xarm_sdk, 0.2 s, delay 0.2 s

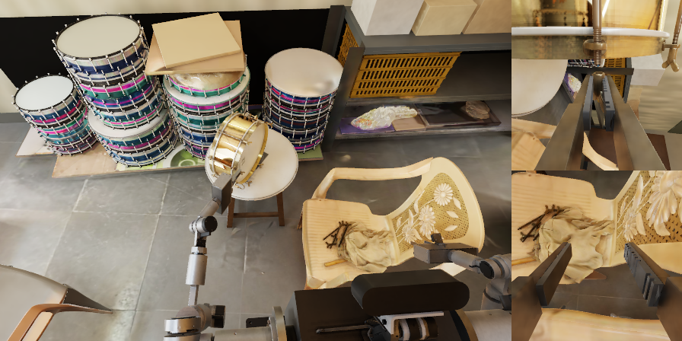R 317 -406 308, 56 -2 -83, -3 -100 0, 44. L 661 248 329, 85 -50 -17, 14 -10 99, 8. Camera -46 230 1328, 58 -4 -81, -7 -100 1
right.set_servo_cartesian([317.2, -406.4, 307.8, 179.9, -34.0, -1.5])
right.set_gripper_position(410)
left.set_servo_cartesian([661.2, 248.1, 328.7, 99.8, -0.7, 59.4])
left.set_gripper_position(77)

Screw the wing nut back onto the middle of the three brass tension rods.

right.set_servo_cartesian([317.2, -406.5, 307.8, 179.9, -34.0, -1.4])
right.set_gripper_position(409)
left.set_servo_cartesian([659.4, 246.4, 328.6, 99.8, -0.3, 59.3])
left.set_gripper_position(0)
